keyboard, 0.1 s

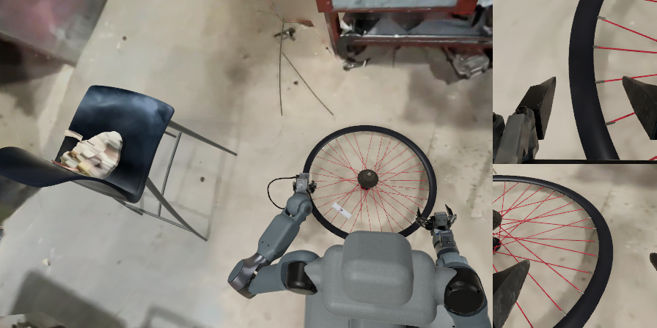R 227 1738 281, -6 57 82, 100 2 6, 101. L -287 1787 436, -4 84 55, 99 12 -12, 59. Camera 1959, -29 91 28, 95 31 0

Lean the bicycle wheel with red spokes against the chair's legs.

L> a1 f1 w2 x1
